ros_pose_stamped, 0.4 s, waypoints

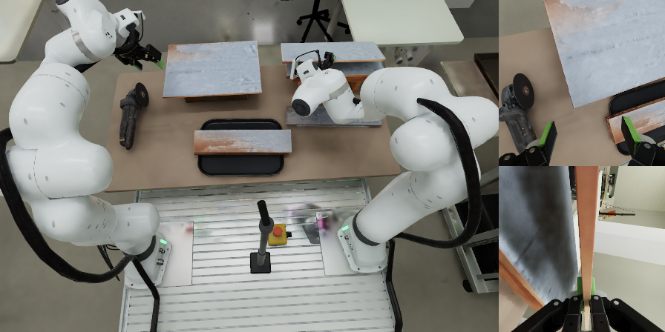R 609 -345 203, 83 -50 -25, 28 -2 96, 9. L 555 334 272, 18 -32 -93, -21 -94 28, 87. Camera -229 18 1069, 42 -1 -91, -6 -100 -2
right_pose: {position: {x: 0.6089, y: -0.3445, z: 0.2030}, orientation: {x: 0.662, y: 0.433, z: 0.264, w: 0.552}}
right_gripper: {position: 0.0094}
left_pose: {position: {x: 0.5554, y: 0.3338, z: 0.2716}, orientation: {x: 0.978, y: -0.091, z: 0.105, w: 0.153}}
left_gripper: {position: 0.0869}

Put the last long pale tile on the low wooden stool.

right_pose: {position: {x: 0.6147, y: -0.3682, z: 0.2004}, orientation: {x: 0.663, y: 0.439, z: 0.255, w: 0.550}}
right_gripper: {position: 0.0002}
left_pose: {position: {x: 0.5554, y: 0.3339, z: 0.2716}, orientation: {x: 0.978, y: -0.091, z: 0.105, w: 0.152}}
left_gripper: {position: 0.0864}
